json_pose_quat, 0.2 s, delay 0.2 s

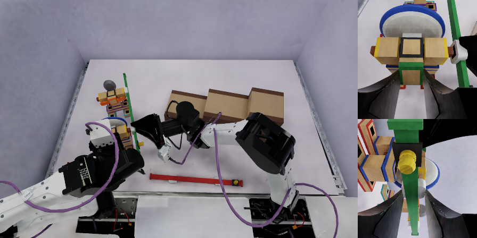R 236 198 184, -29 96 -1, 2 2 100, 30. L 179 265 189, 90 24 -36, 26 -96 2, 31. Camera -110 32 836, 51 2 -86, 1 -100 -2
{"right": {"position": [0.236, 0.198, 0.184], "rotation": [0.109, 0.095, -0.706, -0.693], "gripper": 0.030}, "left": {"position": [0.179, 0.265, 0.189], "rotation": [0.065, -0.817, -0.115, -0.562], "gripper": 0.031}}

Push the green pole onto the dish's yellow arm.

{"right": {"position": [0.236, 0.199, 0.184], "gripper": 0.000}, "left": {"position": [0.183, 0.257, 0.188], "rotation": [0.067, -0.816, -0.114, -0.562], "gripper": 0.000}}
